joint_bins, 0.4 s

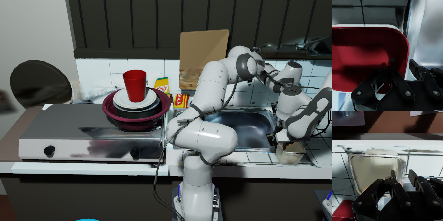R joints 6 -17 42 -171 0 160 45, 265 -100 181, 18 -11 -98, 0 99 -11, 38. L joints -17 54 -34 -80 43 131 -66, 574 -203 162, 18 -6 -98, 0 100 -6, 40. Camera -837 401 1057, 85 3 -53, 3 -100 0

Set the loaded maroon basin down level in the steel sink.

146 111 114 129 138 109 121 108 139 104 119 113 116 121 133 115
